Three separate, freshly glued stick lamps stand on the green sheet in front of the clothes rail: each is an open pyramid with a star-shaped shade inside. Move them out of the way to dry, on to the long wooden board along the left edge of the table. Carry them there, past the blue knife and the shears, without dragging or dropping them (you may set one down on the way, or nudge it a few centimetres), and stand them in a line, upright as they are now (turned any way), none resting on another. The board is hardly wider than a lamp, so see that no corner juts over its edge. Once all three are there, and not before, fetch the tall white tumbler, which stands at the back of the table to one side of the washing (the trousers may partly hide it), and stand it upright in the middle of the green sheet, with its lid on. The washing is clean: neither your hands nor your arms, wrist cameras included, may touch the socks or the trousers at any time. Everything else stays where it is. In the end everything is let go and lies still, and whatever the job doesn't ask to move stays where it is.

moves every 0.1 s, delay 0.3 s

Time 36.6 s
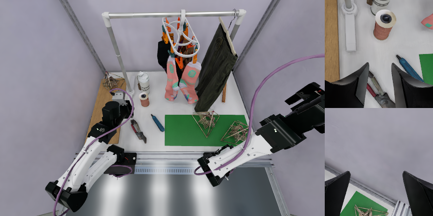C560 R632598308588507547547501412087 L448663347517545588598486488038

L528503489500505496500
L536503487500507496500
L530501490501506496500
L530500494501504496500
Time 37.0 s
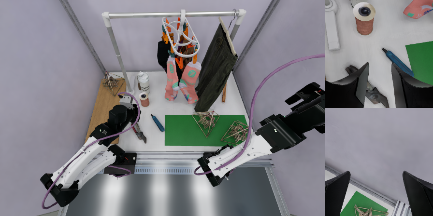C560 R632598308588507547547501412087 L459663341528545585596485477038

L533499496502503495500
L541497494502505494500
L535495496503504494500
L534492498503503493500
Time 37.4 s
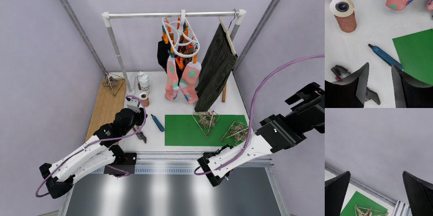C560 R632598308588507547547501412087 L469665337537546581593484466038

L537489498503502492500
L544486495504504491500
L538485496503503491500
L539480498504501489500
